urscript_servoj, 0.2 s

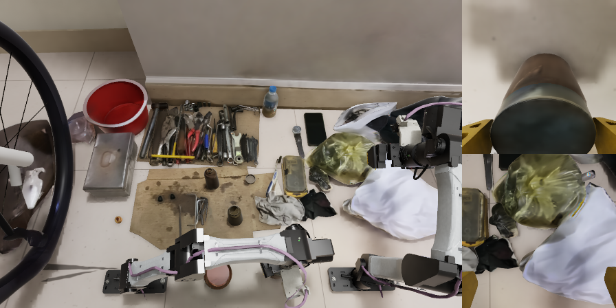R joints -12 78 97 -83 -7 -12, 281 -401 304, 45 3 -89, 3 -100 -2, 94. L joints -85 136 127 -81 -1 79, 38 -98 88, 1 1 -100, -26 96 1, 73. Camera -104 44 994, 51 1 -86, -1 -100 -1
servoj([-0.2107, 1.3691, 1.6906, -1.4416, -0.1211, -0.2090]) # right
rq_move(0) # right
servoj([-1.4903, 2.3756, 2.2113, -1.4146, -0.0095, 1.3834]) # left
rq_move(58) # left

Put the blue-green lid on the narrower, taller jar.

servoj([-1.4882, 2.3825, 2.2299, -1.4263, -0.0095, 1.3959]) # left
rq_move(28) # left
